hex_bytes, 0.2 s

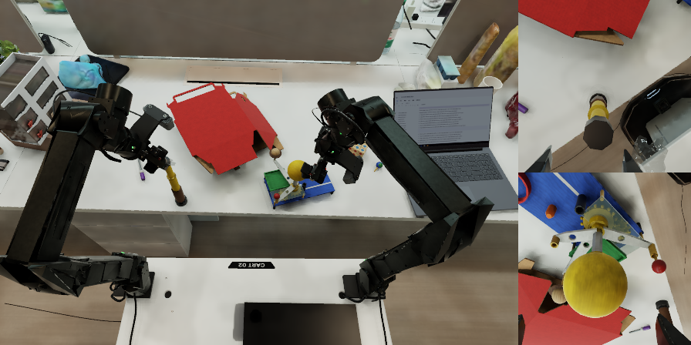R 145 663 441, -30 94 15, -44 0 -90, 84. L -237 614 421, 24 91 33, 80 0 -60, 45. Camera 869, 1 85 53, 100 -2 0

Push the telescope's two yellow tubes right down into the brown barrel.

7FF7FA7FF80080080010D8008008008008008007E1
